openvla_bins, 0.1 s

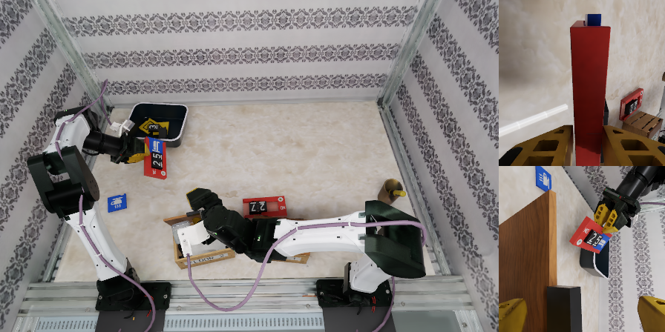R -143 110 772, -70 -29 65, -11 -86 -50, 71. L -334 -36 954, 73 23 64, 67 -45 -59, 16. Camera 893, -3 -56 -83

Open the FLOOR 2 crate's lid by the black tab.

127 123 129 125 129 129 192 128 128 128 128 128 128 0
